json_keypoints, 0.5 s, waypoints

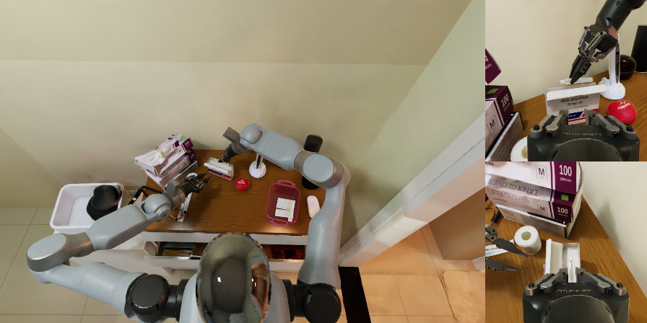R 626 91 123, 20 49 -85, 92 -38 0, 12. L 547 143 111, 73 -55 -40, -60 -80 0, 26. Camera -94 -10 1179, 56 -1 -83, 1 -100 1
{"right": {"points": [601.9, 31.9, 225.2, 611.4, 96.9, 123.5, 641.3, 84.5, 123.5]}, "left": {"points": [459.9, 209.4, 159.8, 533.4, 124.7, 111.3, 561.4, 161.6, 111.4]}}

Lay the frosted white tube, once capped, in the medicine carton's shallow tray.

{"right": {"points": [601.0, 29.4, 208.8, 616.5, 92.2, 107.2, 635.0, 84.6, 107.3]}, "left": {"points": [459.8, 209.4, 159.5, 533.5, 124.9, 111.1, 561.3, 161.6, 111.1]}}
